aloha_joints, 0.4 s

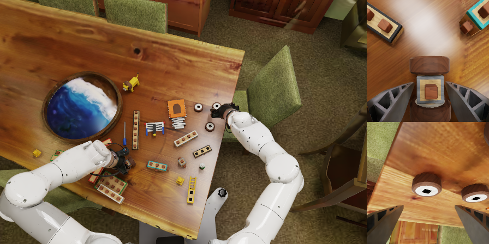R joints -3 -50 -35 -63 -73 -12 2, 684 -243 58, 67 21 -71, -29 96 0, 70. L joints -30 -41 69 -102 -82 25 -18, 396 240 32, 13 -24 -96, -82 -57 3, 43. Camera 55 -39 1285, 41 -1 -91, -4 -100 -1
[-0.530, -0.708, 1.206, -1.784, -1.433, 0.435, -0.316, 0.52, -0.044, -0.871, -0.606, -1.106, -1.272, -0.201, 0.035, 0.85]

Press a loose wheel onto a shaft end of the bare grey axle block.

[-0.679, -0.724, 1.242, -1.838, -1.324, 0.461, -0.443, 0.55, -0.042, -0.870, -0.606, -1.108, -1.272, -0.201, 0.037, 0.85]
